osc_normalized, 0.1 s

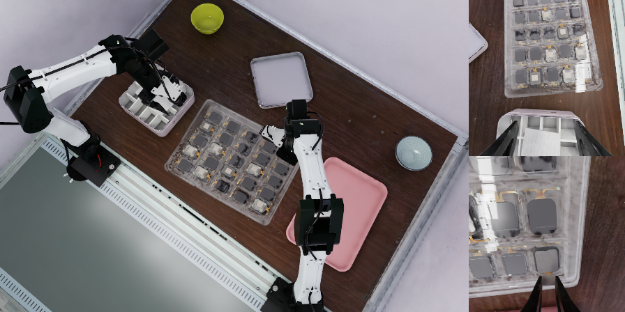R 361 -122 51, 5 5 -100, 100 5 6, 15. L 248 236 158, 3 -56 -83, -100 -2 -3, 64. Camera -17 -179 1175, 23 16 -96, 58 -81 0

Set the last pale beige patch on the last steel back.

[-0.004, -0.001, -0.014, -0.003, 0.004, 0.001, 0.77, -0.002, 0.003, -0.001, 0.000, 0.000, 0.000, -0.35]
